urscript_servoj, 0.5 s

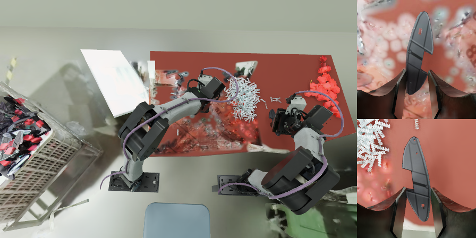R joints -42 79 40 -19 -26 -32, 261 -386 66, 65 1 -76, -2 -100 -3, 36. L joints -44 112 78 -30 -21 -31, 342 -38 57, 53 -2 -84, -12 -99 -5, 33. Camera -40 32 854, 37 2 -93, 4 -100 -1
servoj([-0.7275, 1.3868, 0.7043, -0.3295, -0.4517, -0.5643]) # right
rq_move(149) # right
servoj([-0.7639, 1.9585, 1.3649, -0.5318, -0.3622, -0.5493]) # left
rq_move(158) # left

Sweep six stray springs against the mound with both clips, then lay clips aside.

servoj([-1.0241, 1.6511, 1.0694, -0.7106, -0.6823, -1.1337]) # right
rq_move(255) # right
servoj([-0.7033, 1.6990, 1.0759, -0.4554, -0.4844, -0.7027]) # left
rq_move(255) # left
